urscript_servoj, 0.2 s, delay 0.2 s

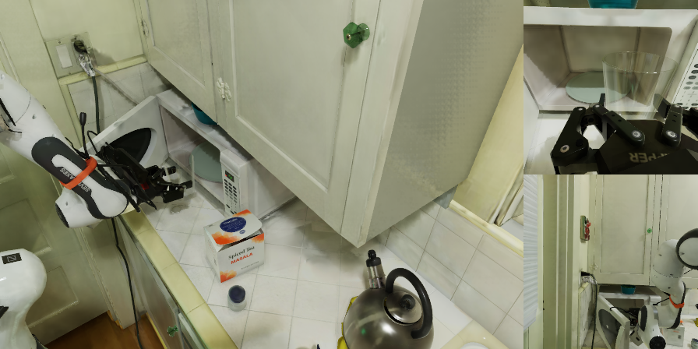R joints 59 19 -46 -145 -142 126 -3, 593 6 136, 92 -33 -20, -34 -94 0, 78. Camera -120 -636 944, 67 36 -65, 47 -88 0
servoj([1.0275, 0.3334, -0.7956, -2.5268, -2.4713, 2.2042, -0.0459])
rq_move(19)

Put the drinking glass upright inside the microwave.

servoj([0.8585, 0.5491, -0.7225, -2.1987, -2.5883, 2.3924, 0.0443])
rq_move(138)
